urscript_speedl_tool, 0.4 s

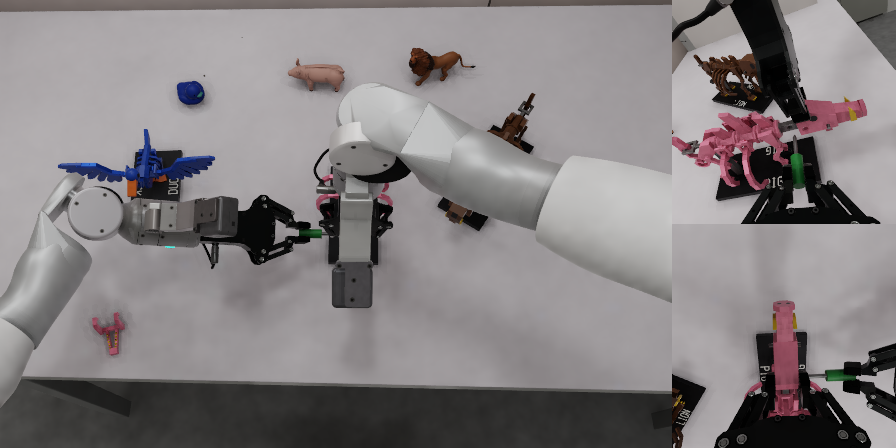R 17 729 309, -1 100 -1, -100 -1 1, 22. L -52 752 324, 93 36 8, -2 26 -97, 11. Camera 848, -1 91 41, 100 1 0

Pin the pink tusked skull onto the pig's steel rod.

speedl(in_tool([-0.028, -0.002, -0.002, 0.01, -0.01, 0.00]), a=5) # right
rq_move(255) # right
speedl(in_tool([0.000, 0.000, 0.000, 0.00, 0.00, 0.00]), a=5) # left
rq_move(255) # left
